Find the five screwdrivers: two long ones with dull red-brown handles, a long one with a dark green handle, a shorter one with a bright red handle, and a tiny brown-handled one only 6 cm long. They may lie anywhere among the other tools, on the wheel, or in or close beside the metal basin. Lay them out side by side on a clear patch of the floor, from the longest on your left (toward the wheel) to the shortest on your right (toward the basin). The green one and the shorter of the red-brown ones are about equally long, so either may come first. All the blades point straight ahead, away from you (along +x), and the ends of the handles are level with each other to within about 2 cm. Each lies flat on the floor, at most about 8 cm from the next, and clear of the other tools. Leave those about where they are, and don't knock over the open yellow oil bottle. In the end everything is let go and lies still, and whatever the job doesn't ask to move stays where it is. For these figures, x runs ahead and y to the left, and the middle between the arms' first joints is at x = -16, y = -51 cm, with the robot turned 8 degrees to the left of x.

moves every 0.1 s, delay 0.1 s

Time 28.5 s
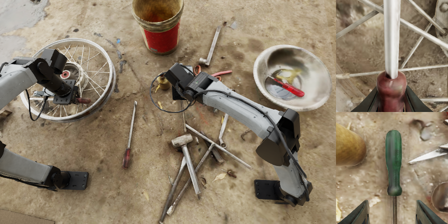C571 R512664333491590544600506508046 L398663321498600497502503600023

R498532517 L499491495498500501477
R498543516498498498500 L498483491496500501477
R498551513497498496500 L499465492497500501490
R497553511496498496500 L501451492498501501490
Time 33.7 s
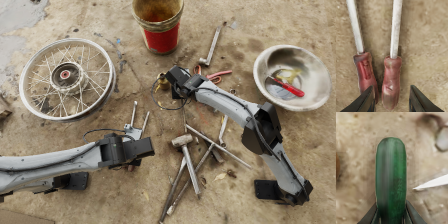C571 R513679340493591540600503509023 L457661268498599510599503489035

R498403504511500510490 L432444534493472500500
R497405503512498510490 L421467533492467500500
R497413501511497508490 L420482528491465498500
R493439487507486501490 L428494515491467497500
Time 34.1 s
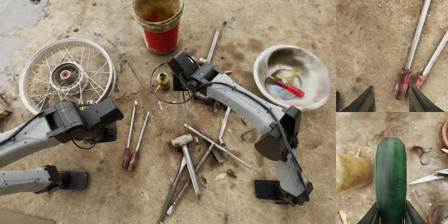C571 R511652341484585550599513510023 L433648285495599509596503526035

R489460475504475494490 L438497506491470496500
R483480455501458486490 L461496499493479494500
R474491439499444482490 L478495496495486493500
R470496430500434482490 L495496493496494493500
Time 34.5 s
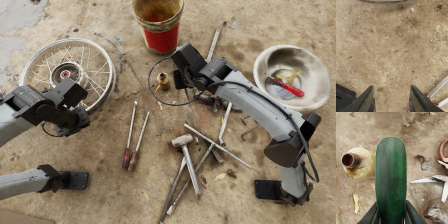C571 R509643333477586546592504539023 L414648289492600504584505553035

R468495428501429484490 L503496491496497493500
R470494428504427488490 L508496491496499494500
R470492429506425492490 L508496492496499494500
R471493426507424495490 L508496492496499494500
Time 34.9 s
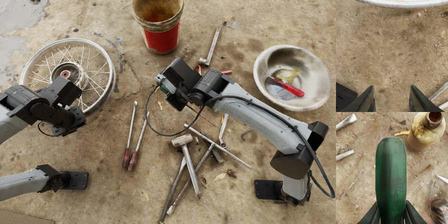C571 R501644313467590526548492588023 L413648289492600503584505555035

R470492425507423498490 L508496492496499494500
R471493423507423501490 L507496493497499494500
R473493422506422503490 L506496496498499495500
R472499423506422506490 L504496498499500497500
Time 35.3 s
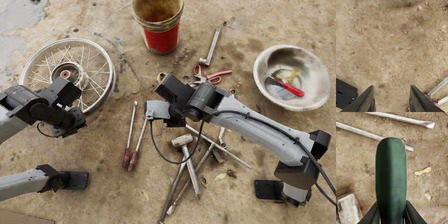C571 R493643294459591504477486596023 L414647287496600500584504555035

R469505424506422509490 L503497500
R468534428504425510490 L502498502
R470560430503428508490 L501498503
R477576442500440506490 L501499502
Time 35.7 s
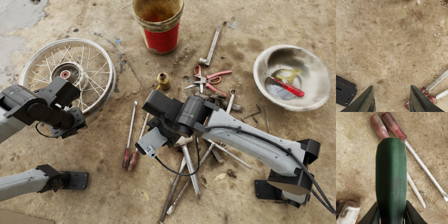C571 R482645275457588481422474557023 L415647286497600499584503555035

R481579452499451506490
R483572468497467505490
R482564480496478505490
R484550487495487504490
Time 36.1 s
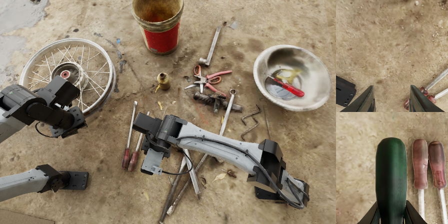C571 R477667265466588467407472523023 L415646286498600500584502555035

R488542489495492502490
R492527489495495502490
R494518488494496501490
R496518487494496500490
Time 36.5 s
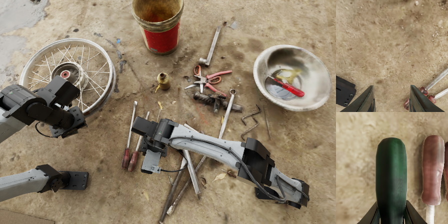C571 R474675266465588467407470520023 L415646286498600500584502555035

R498522486493496499490
R498521487493496499490
R499518487493496499490
R499514486493496499490
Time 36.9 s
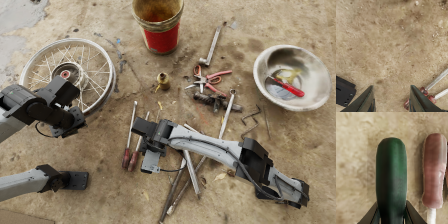C571 R474678266465588467406470519023 L415647286497600500584502555035

R499511487493497499490
R499511487494497499490
R499511487494497499490
R500510488494497499490
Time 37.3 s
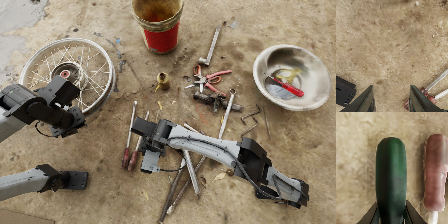C571 R473679265466587465406471519023 L415647287497600500584503555035

R500506491496498499490
R500500495
R501499498
hold
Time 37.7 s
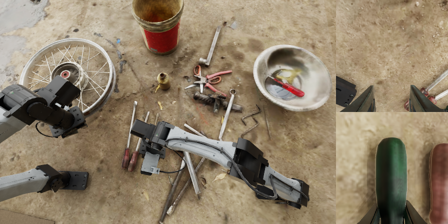C571 R472681262466586461406471518023 L415647287497600500584503555035

hold
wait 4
R501500501500500500514
R501499501500500500513
R505492499500500499512
